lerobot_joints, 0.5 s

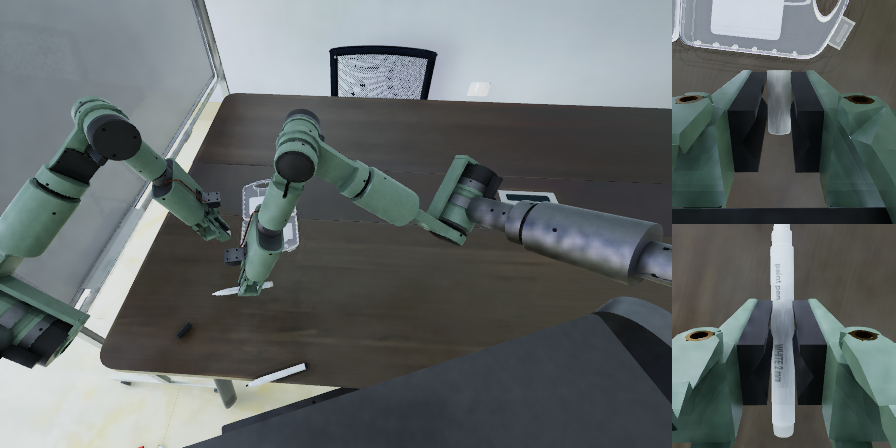R joints 153 -97 -123 -82 50 102 -13, 441 76 88, 4 40 -92, 100 -10 0, 10. L joints 32 92 -59 -79 -48 105 29, 594 112 85, 1 -27 -96, -100 1 -1, 12. Torso joints 552. Base. Head -17 53. Camera 107 -16 677, 58 -17 -79, -28 -96 0
{"right_j1.pos": 152.5, "right_j2.pos": -97.1, "right_j3.pos": -123.1, "right_j4.pos": -82.1, "right_j5.pos": 49.6, "right_j6.pos": 101.9, "right_j7.pos": -13.1, "right_grip.pos": 13, "left_j1.pos": 32.0, "left_j2.pos": 91.8, "left_j3.pos": -58.8, "left_j4.pos": -78.9, "left_j5.pos": -47.6, "left_j6.pos": 105.0, "left_j7.pos": 28.7, "left_grip.pos": 15, "t1.pos": 551.8, "forward.pos": 0.0, "left.pos": 0.0, "turn_left.pos": 0.0, "pan.pos": -16.6, "tilt.pos": 53.3}

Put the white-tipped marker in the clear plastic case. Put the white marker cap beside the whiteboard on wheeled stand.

{"right_j1.pos": 154.7, "right_j2.pos": -91.2, "right_j3.pos": -116.3, "right_j4.pos": -68.5, "right_j5.pos": 50.8, "right_j6.pos": 98.6, "right_j7.pos": -28.7, "right_grip.pos": 0, "left_j1.pos": 26.3, "left_j2.pos": 93.0, "left_j3.pos": -62.2, "left_j4.pos": -59.5, "left_j5.pos": -38.3, "left_j6.pos": 93.2, "left_j7.pos": 12.9, "left_grip.pos": 0, "t1.pos": 551.8, "forward.pos": -0.2, "left.pos": 0.0, "turn_left.pos": 0.0, "pan.pos": -16.5, "tilt.pos": 53.2}
